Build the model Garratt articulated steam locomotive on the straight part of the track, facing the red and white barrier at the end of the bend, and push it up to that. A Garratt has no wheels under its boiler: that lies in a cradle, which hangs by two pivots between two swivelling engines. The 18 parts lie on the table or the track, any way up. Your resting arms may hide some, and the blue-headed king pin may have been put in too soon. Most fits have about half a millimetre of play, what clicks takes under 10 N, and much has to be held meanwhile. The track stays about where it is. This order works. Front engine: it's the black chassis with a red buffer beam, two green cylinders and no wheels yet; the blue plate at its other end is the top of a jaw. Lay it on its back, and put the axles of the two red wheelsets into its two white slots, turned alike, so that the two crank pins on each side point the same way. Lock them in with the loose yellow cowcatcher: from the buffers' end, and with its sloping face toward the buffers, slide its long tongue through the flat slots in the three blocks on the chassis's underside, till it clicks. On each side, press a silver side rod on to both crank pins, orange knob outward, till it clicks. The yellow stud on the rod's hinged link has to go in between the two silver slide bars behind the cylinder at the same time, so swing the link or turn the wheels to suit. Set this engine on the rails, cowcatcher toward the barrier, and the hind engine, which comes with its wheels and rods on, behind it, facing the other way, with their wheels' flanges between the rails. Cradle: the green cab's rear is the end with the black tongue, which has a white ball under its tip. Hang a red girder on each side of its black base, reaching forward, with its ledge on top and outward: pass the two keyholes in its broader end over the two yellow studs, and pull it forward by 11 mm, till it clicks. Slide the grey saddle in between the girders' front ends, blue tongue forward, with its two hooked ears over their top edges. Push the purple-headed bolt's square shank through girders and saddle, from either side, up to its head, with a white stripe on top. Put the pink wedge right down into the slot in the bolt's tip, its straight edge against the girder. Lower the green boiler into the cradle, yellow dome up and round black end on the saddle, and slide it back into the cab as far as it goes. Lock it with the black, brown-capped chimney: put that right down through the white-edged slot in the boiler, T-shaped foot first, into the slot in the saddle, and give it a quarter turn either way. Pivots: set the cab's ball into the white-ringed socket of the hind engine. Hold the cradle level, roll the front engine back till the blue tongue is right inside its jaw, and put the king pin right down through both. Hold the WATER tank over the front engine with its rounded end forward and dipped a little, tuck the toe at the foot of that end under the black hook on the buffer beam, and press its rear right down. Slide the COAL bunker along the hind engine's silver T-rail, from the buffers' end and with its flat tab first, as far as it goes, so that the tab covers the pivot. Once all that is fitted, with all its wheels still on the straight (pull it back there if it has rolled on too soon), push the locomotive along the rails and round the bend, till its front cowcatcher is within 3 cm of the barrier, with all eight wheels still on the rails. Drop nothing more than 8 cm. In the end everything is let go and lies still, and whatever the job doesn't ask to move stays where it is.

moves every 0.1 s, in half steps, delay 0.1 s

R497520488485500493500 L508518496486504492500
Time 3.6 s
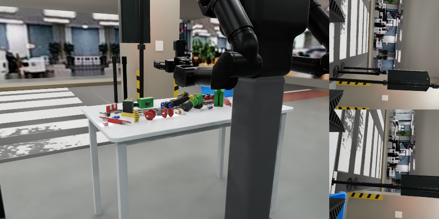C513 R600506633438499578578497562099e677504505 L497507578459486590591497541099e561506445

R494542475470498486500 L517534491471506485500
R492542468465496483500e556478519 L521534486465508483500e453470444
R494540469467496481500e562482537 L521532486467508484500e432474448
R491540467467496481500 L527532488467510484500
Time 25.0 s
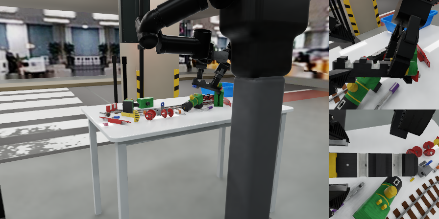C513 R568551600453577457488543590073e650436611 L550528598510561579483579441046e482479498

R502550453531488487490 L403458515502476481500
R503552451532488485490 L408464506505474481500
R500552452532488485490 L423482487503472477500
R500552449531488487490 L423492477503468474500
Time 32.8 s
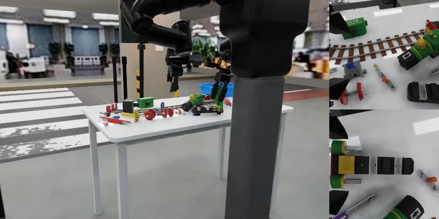C513 R571566584473596494478500597083e637440611 L509544572489578561512562422072e477468466

L494520498481528518500
L491518498481528518500
L490516500481528518500
L491518498480528515500
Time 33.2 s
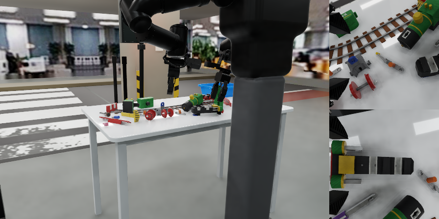C513 R571566584473596494478500597083e637440611 L508548571491585552490551415072e476467468

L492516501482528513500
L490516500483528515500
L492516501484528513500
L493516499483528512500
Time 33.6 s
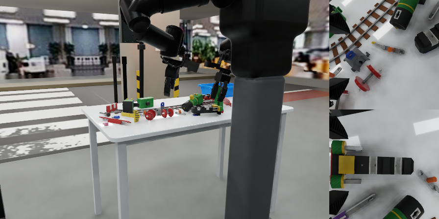C513 R571566584473596494478500597083e637440611 L507552570492590542467537413072e475466472

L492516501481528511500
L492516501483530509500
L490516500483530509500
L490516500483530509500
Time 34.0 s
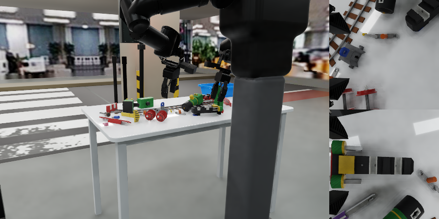C513 R571566584473596494478500597083e637440611 L507556569493595531446522419072e475466477

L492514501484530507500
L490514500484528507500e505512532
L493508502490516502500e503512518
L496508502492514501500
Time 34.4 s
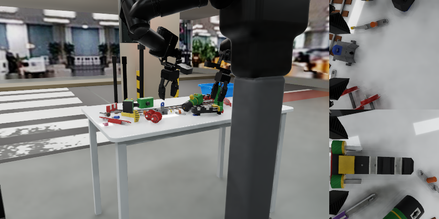C513 R571566584473596494478500597083e637440611 L505559568494598521430510430072e475467484

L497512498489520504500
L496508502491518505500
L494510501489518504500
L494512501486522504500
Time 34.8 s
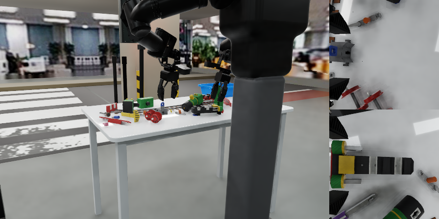C513 R571566584473596494478500597083e637440611 L505561568494599514421504439072e476468488

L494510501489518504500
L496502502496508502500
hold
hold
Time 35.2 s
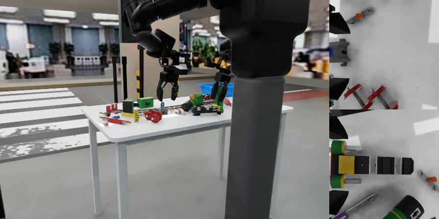C513 R571566584473596494478500597083e637440611 L504563567493599509415499447072e476469493

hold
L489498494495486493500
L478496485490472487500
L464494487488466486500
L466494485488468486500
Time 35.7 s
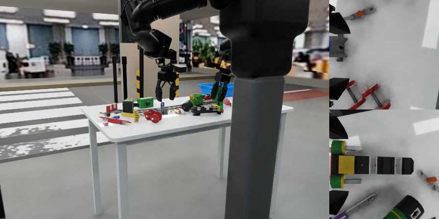C513 R571566584473596494478500597083e637440611 L502562565499600503422502437072e476468492

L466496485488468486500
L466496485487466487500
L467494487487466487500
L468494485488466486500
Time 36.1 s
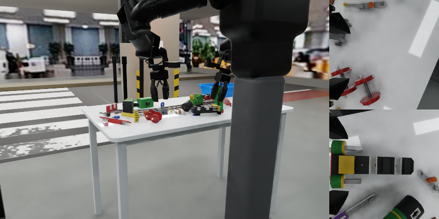C513 R571566584473596494478500597083e637440611 L497561562511599495439503421072e475467491

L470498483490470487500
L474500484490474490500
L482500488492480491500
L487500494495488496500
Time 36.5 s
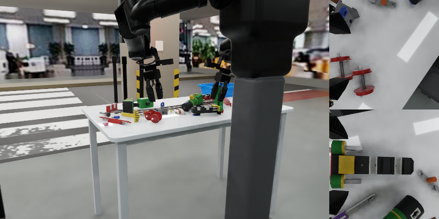C513 R571566584473596494478500597083e637440611 L492560559521597491457501410072e475467489

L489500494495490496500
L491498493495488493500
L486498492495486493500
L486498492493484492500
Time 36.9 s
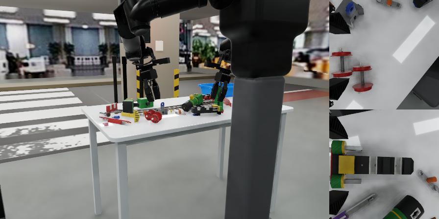C513 R571566584473596494478500597083e637440611 L490560558526596490464500407072e475467489

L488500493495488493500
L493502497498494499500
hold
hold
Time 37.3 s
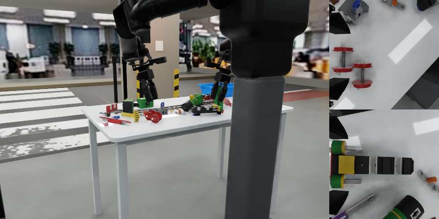C513 R571566584473596494478500597083e637440611 L488560557530595489471498404072e475467488

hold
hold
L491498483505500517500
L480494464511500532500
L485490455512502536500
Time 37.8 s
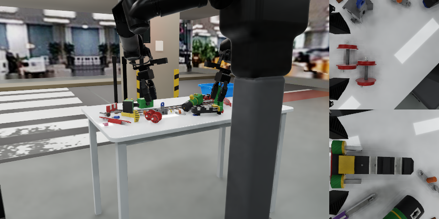C513 R571566584473596494478500597083e637440611 L485560555521597492472498404072e474465484

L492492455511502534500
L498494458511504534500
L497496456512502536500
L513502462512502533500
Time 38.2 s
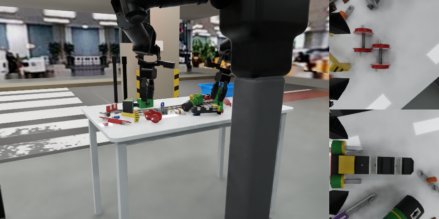C513 R571566584473596494478500597083e637440611 L479558546489599503472500404072e474458469

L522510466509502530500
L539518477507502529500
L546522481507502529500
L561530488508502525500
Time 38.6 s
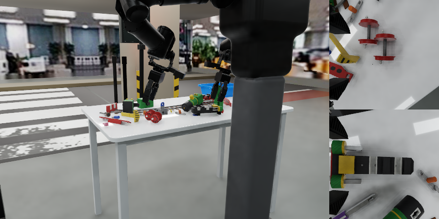C513 R571566584473596494478500597083e637440611 L482559542467594510471500404072e475460465

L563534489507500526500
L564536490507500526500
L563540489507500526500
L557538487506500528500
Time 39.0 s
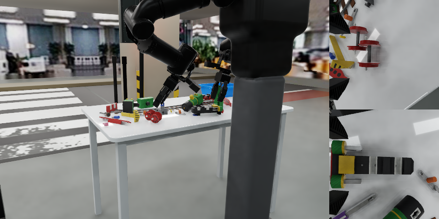C513 R571566584473596494478500597083e637440611 L494564542445581519471502404072e481478473

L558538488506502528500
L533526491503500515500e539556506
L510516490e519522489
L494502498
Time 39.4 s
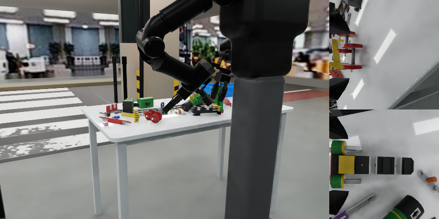C513 R571566584473596494478500597083e637440611 L501569541436574521470501405072e488490478

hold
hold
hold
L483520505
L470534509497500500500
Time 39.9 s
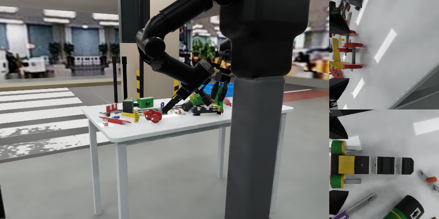C513 R571566584473596494478500597083e637440611 L501570541435573521470501404072e488490477

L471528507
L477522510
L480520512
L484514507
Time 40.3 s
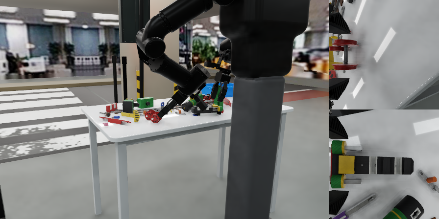C513 R571566584473596494478500597083e637440611 L495576542435574520470500404072e488490477

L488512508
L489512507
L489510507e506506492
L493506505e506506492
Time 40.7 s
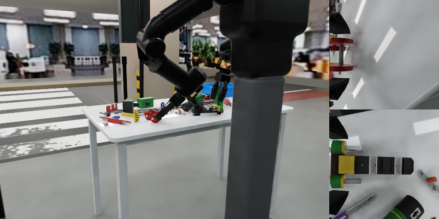C513 R571566584473596494478500597083e637440611 L492579543435573520470500404072e488490477

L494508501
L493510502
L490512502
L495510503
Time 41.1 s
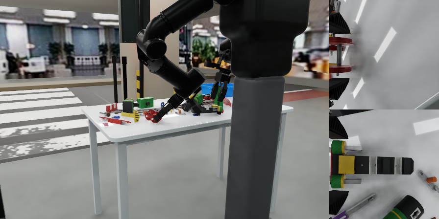C513 R571566584473596494478500597083e637440611 L491580544435573520471500404072e489491476

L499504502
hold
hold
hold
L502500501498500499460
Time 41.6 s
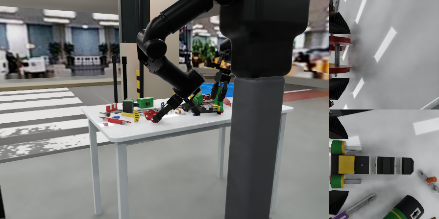C513 R571566584473596494478500597083e637440611 L490581544435573520471500404072e489491477

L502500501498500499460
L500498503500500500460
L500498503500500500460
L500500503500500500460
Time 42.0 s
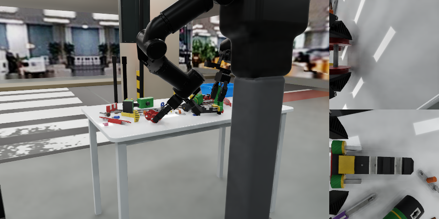C513 R571566584473596494478500597083e637440611 L490581544435574519471499404054e489491477

L500500500500500500460
hold
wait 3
R527470524503514505500 L500476500
R554440548506528512500 L500452500
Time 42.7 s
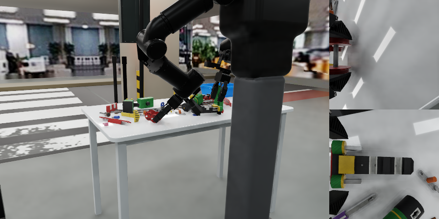C513 R572563586471596496482498598083e644438611 L490580544435574519471499404054e488490477

R566428555506534515500 L508450509494508498490
R565426550506534515500 L514458514487516497490
R565426550506532515500 L524460522481526498490
R564426551506532515500 L530462524474534497490
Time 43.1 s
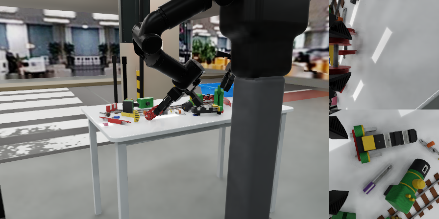C513 R584550597463592508504493600083e665433609 L492572545438576519463492407054e485485477

R536456529502520510500 L531464525474534497490
R509486505 L526466526477532497490
R501500496 L527470524477532497490
L524470524478532498490
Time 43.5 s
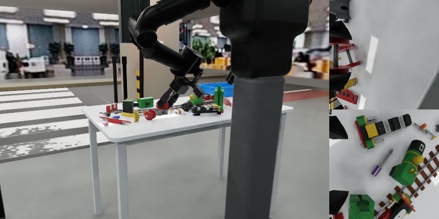C513 R591543603459590515517492598083e681431603 L499566549444581517442476422054e481479481

L526470526480532497490
L527470527480532497490
L526470528480532497490
L524470527481532498490
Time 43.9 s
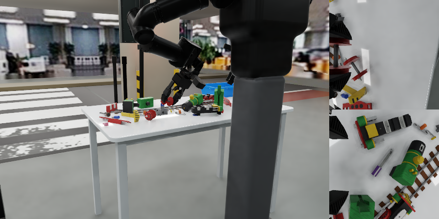C513 R591543603459590514517492598083e681431603 L505561552451586515425467443054e479475487

L522470527484532497490
L524472524483534496490
L523472526483534496490
L523472526483534496490
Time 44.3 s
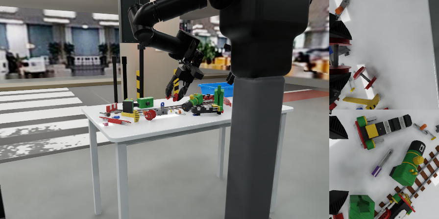C513 R591543603459590514516492598083e681431603 L511555556458590513412462472054e478471497

L523478526484532495490
L523482526485532496490
L522488523485534496490
L524492522484536495490
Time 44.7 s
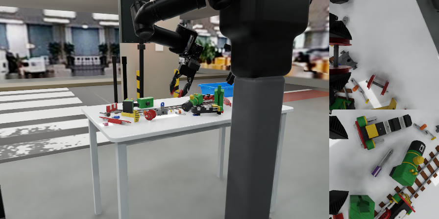C513 R591543603459590514516492598083e681431603 L516551560464592512407464496054e479468506

L524498522485536496490e513472557
L525504523485536496490e518474558
L522510520485536496490
L522514520487536494490
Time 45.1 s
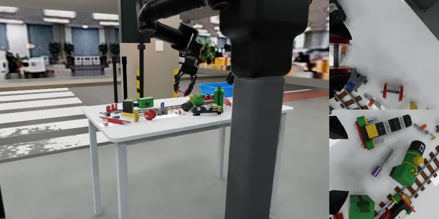C513 R591543603459590514516492598083e681431603 L522551564471595510408469525054e483464517

L522516520487536494490
L524516522488536493490
L525516520489536494490
L527514521489536494490
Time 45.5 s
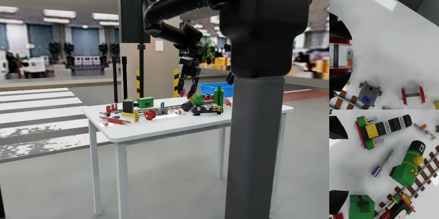C513 R591543603459590514516492598083e681431603 L527555568478597508418477552054e488464526

L529516518491536493490
L529516518491536493490e525498530
L532516515489536491490e522492527
L529512518493538492490
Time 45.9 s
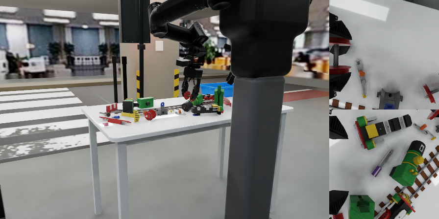C513 R591543603459590514516492598083e681431603 L532558572485599506434486574054e494465532

L532514515493538492490
L536514513492540491490e509442530
L532514515493542492490e511426534
L516514518495542493490
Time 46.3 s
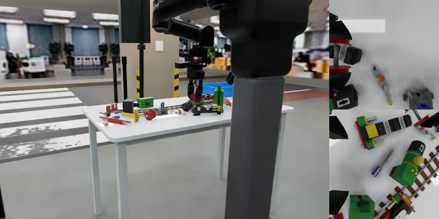C513 R591543603459590514516492598083e681431603 L540561576494600504456494590054e496459537

L517514511494534495490
L512512507495526496490
L511508506497518498490
L502506504498510499490
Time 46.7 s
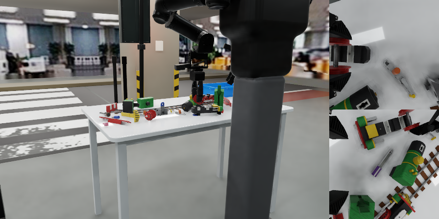C513 R591543603459590514516492598083e681431603 L544564579499600501479499598054e499451541

L502502504
L497502500
hold
hold
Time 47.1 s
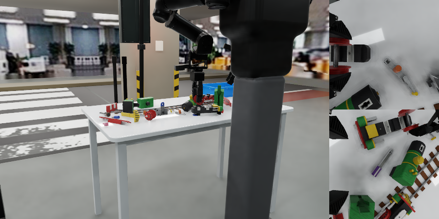C513 R591543603459590514516492598083e681431603 L544564579500600501481499598054e499450541

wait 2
L498504496
L495510493499500502490
L495512491498498503490
L498510493
L501506496
hold
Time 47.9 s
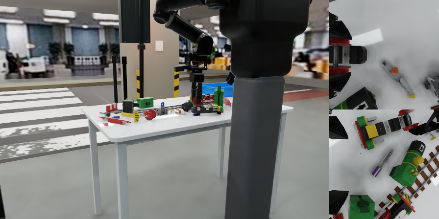C513 R591543603459590514516492598083e681431603 L543566578498600500480499598054e499451541

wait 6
L501502498508500499490
L501504496517500501490
L504504488510500500490
L507504491
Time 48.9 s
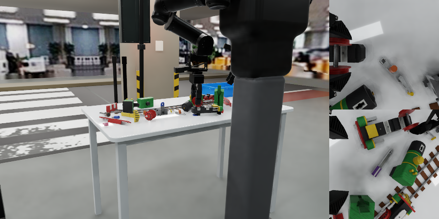C513 R591543603459590514516492598083e681431603 L542567578498600507480492598054e498453540

L502504497
L500504500
L500504503
L499502504
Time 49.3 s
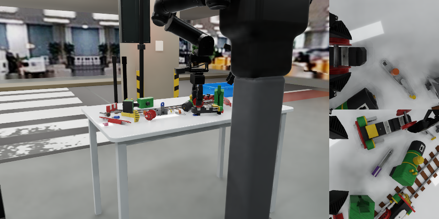C513 R591543603459590514516492598083e681431603 L543568578498600508480492598054e497454539

L499502504
Le497510495
L500502503497500500490e501506498
L502504501491500498490
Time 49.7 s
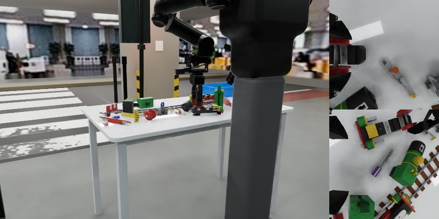C513 R591543603459590514516492598083e681431603 L543568578498600507480493598054e498454540

L500504503490500497490
L496504505491500498490
L496502505
hold
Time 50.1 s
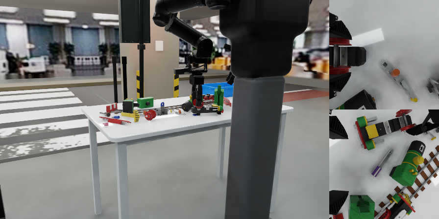C513 R591543603459590514516492598083e681431603 L543569578500600501480499598054e499454541

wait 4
L500506500
L500514500497500500490
L500520500
L500522500
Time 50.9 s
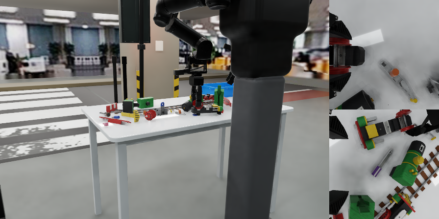C513 R591543603459590514516492598083e681431603 L543571578500600500480500598054e500454541

L500514497
L500510497
L501512498
L501514498
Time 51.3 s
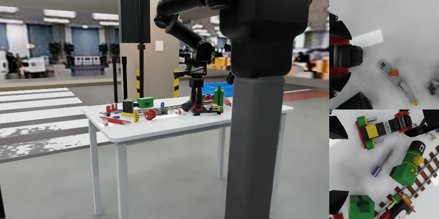C513 R591543603459590514516492598083e681431603 L543573578499600499480501598054e500456541

L501512498e501522496
L501510498e499522494
L502510497
L501508498
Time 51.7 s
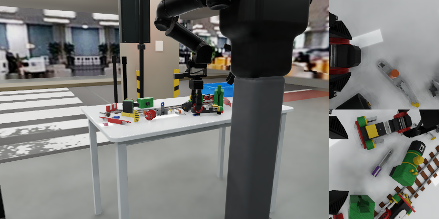C513 R591543603459590514516492598083e681431603 L543576578499600499480500598054e501459541

L501510498
L501508498
L502506497
L502506497
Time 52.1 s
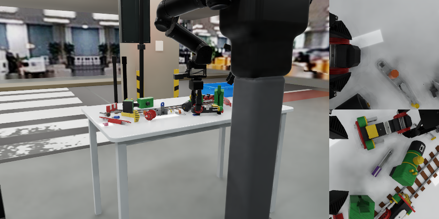C513 R591543603459590514516492598083e681431603 L543576579499600499480501598054e501459541

L502506497
L502506497
L501506498
L501506498
L502506497
L502506497
L502506497
L501506498
L501506498
L502506497
L502506497
L502506497
L501502498500500500514
L500500500500500500512
L500484500500500500510
L500470500500500500505
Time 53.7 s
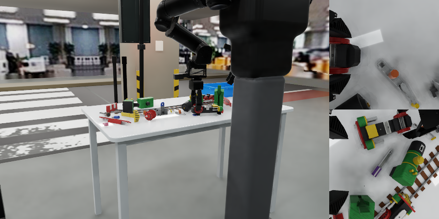C513 R591543603459590514516492598083e681431603 L543575578499600499480501598063e500458541

L502450501
L502438501
L503442502
L502450501
